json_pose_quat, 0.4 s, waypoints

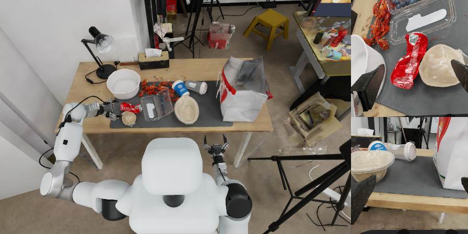R 415 -222 110, 100 1 -4, 1 -100 6, 101. L 597 330 131, 52 -55 -66, -85 -24 -47, 81. Camera -193 -14 1192, 56 1 -83, -2 -100 -2
{"right": {"position": [0.415, -0.222, 0.110], "rotation": [0.018, 0.721, 0.027, 0.693], "gripper": 0.101}, "left": {"position": [0.597, 0.330, 0.131], "rotation": [0.027, 0.669, -0.616, 0.414], "gripper": 0.081}}

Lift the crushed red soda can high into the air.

{"left": {"position": [0.667, 0.372, 0.107], "rotation": [0.035, 0.574, -0.774, 0.267], "gripper": 0.080}}
